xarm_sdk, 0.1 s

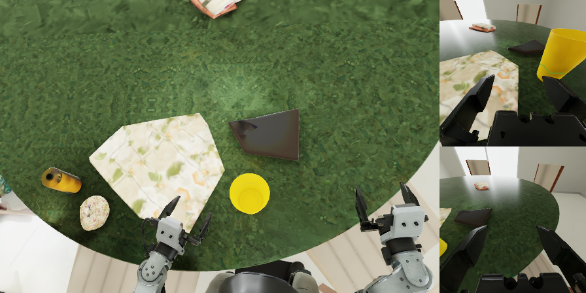R 308 -203 160, 93 27 -26, 28 -96 -2, 82. L 207 191 81, 92 -27 -29, -28 -96 3, 81. Camera 145 24 866, 27 16 -95, 19 -97 -11
right.set_servo_cartesian([308.0, -203.4, 159.5, -176.5, -74.7, 12.6])
right.set_gripper_position(850)
left.set_servo_cartesian([207.0, 190.5, 81.4, 175.0, -73.1, -11.3])
left.set_gripper_position(846)

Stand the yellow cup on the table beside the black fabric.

right.set_servo_cartesian([308.0, -203.5, 159.6, -176.6, -74.7, 12.6])
left.set_servo_cartesian([208.6, 207.6, 87.0, 175.1, -71.2, -7.4])
left.set_gripper_position(850)
